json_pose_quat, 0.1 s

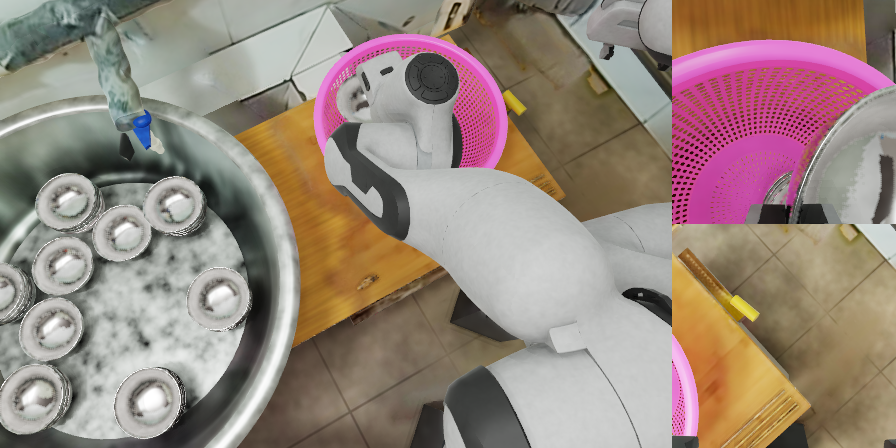R 39 -511 343, -1 -1 -100, -99 -13 1, 78. L 391 -314 217, 22 -22 -95, 69 -66 31, 6. Camera 313 110 995, 11 -27 -96, -93 -37 0
{"right": {"position": [0.039, -0.511, 0.343], "rotation": [0.009, 0.751, -0.660, 0.000], "gripper": 0.078}, "left": {"position": [0.391, -0.314, 0.217], "rotation": [0.145, 0.908, 0.388, 0.060], "gripper": 0.006}}

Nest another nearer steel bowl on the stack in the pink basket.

{"left": {"position": [0.359, -0.378, 0.169], "rotation": [0.150, 0.895, 0.414, 0.065], "gripper": 0.000}}
